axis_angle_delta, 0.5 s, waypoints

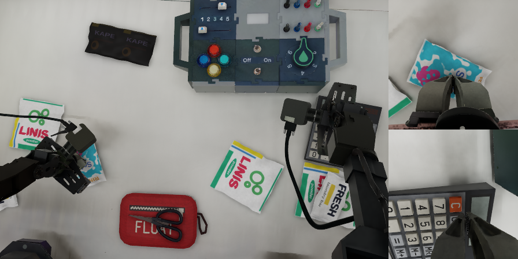R 409 -391 61, 21 -5 -98, 96 -18 22, 0. L 281 209 33, 5 -4 -100, -70 -71 -1, 0. Camera 297 -187 860, 9 13 -99, 4 -99 -13

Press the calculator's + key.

right position: -3.7 -5.9 0.0; rotation: -0.77 -0.55 -0.31 1.6
left position: -0.6 0.0 -0.7; rotation: 0.28 0.94 -0.19 1.6
